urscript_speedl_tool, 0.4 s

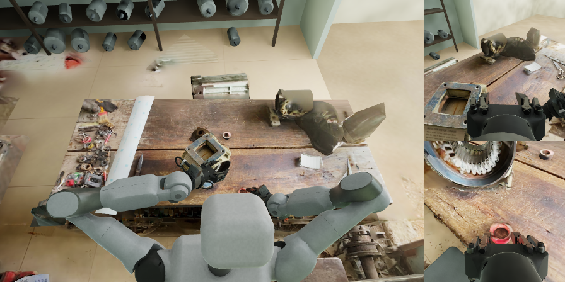R 137 1272 490, -42 77 48, 75 0 66, 43. L 22 953 489, 56 57 60, 72 1 -69, 62. Camera 1285, -2 84 55, 100 3 0

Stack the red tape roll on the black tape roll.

speedl(in_tool([0.140, 0.078, -0.045, 0.00, -0.01, 0.00]), a=5) # right
rq_move(255) # right
speedl(in_tool([0.000, 0.000, 0.000, 0.00, 0.00, 0.00]), a=5) # left
rq_move(78) # left
